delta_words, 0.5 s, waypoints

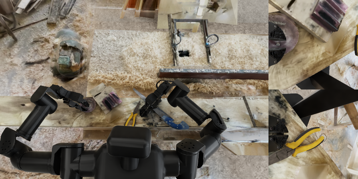R 71 1245 273, -49 71 -51, -72 0 69, 4. L -287 1234 316, 47 87 -17, -35 0 -94, 16. Camera 1263, 2 94 33, 100 -2 0

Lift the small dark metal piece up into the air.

R up 9 tipaway 0 close 4 L right 3 up 13 open 1
